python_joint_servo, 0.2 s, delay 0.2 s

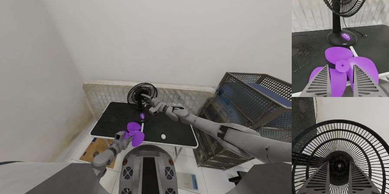R joints -40 -33 -59 -68 -61 13 -27, 518 53 309, 65 76 -2, -13 14 98, 55. L joints 109 20 7 -112 -10 17 -2, 263 177 84, 77 -23 -60, -29 -96 -1, 69. Base. Camera -108 24 811, 78 0 -62, 0 -100 0
right.servo_j([-0.696, -0.571, -1.026, -1.182, -1.061, 0.227, -0.464])
right.gripper.move(0.055)
left.servo_j([1.902, 0.351, 0.121, -1.952, -0.169, 0.295, -0.038])
left.gripper.move(0.069)
base.move(0.000, 0.000, 0.000)

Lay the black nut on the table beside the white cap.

right.servo_j([-0.705, -0.582, -1.023, -1.200, -1.061, 0.221, -0.459])
right.gripper.move(0.049)
left.gripper.move(0.070)
